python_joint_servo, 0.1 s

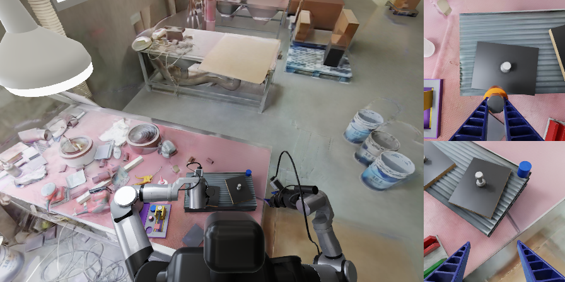R joints -13 -56 -19 -122 -76 87 -101, 398 -294 250, 52 39 -76, 60 -80 0, 61. L joints -95 55 -71 -118 68 85 2, 421 79 259, 50 -1 -87, -2 -100 0, 20. Camera -73 43 1234, 66 -3 -75, -2 -100 2
right.servo_j([-0.232, -0.979, -0.329, -2.122, -1.321, 1.520, -1.769])
right.gripper.move(0.061)
left.servo_j([-1.655, 0.963, -1.246, -2.064, 1.188, 1.489, 0.038])
left.gripper.move(0.020)

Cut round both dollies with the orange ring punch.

right.gripper.move(0.062)
left.servo_j([-1.669, 0.896, -1.244, -1.968, 1.188, 1.433, 0.159])
left.gripper.move(0.006)
